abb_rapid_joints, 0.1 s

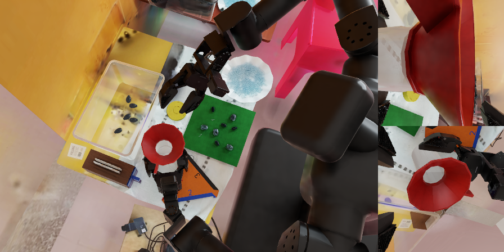R joints -53 -65 75 -120 0 9 29, 436 -77 195, 34 67 -66, 73 25 63, 62. L joints -12 22 -36 -62 17 -23 -38, 442 6 41, 45 -87 -21, -89 -46 0, 71. Camera 252 300 1317, 10 -29 -95, -95 -32 0
T_ROB_R: MoveAbsJ [-53.0,-65.5,75.1,-120.3,0.4,8.8,28.5], vmax, fine, tool0;
T_ROB_R: g_MoveTo 62.4;
T_ROB_L: MoveAbsJ [-12.3,21.8,-36.4,-62.4,17.4,-22.6,-37.8], vmax, fine, tool0;
T_ROB_L: g_MoveTo 70.9;

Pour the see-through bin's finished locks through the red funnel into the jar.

T_ROB_R: MoveAbsJ [-54.0,-60.5,71.6,-114.0,-7.1,12.4,35.9], vmax, fine, tool0;
T_ROB_R: g_MoveTo 51.6;
T_ROB_L: MoveAbsJ [-12.8,22.3,-37.3,-62.0,18.0,-23.0,-37.5], vmax, fine, tool0;
T_ROB_L: g_MoveTo 29.3;
